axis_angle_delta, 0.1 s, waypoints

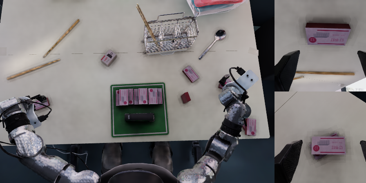R 341 -392 87, 45 -53 -72, -76 -65 0, 79. L 274 411 54, 24 10 -97, -39 92 0, 81. Camera 149 7 863, 21 -1 -98, -1 -100 1

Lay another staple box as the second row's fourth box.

right position: 0.3 -0.3 -2.6; rotation: -0.58 -0.12 0.80 0.8; gripper: 8.0
left position: 0.0 0.0 0.0; rotation: -0.53 -0.05 -0.85 0.8; gripper: 8.2
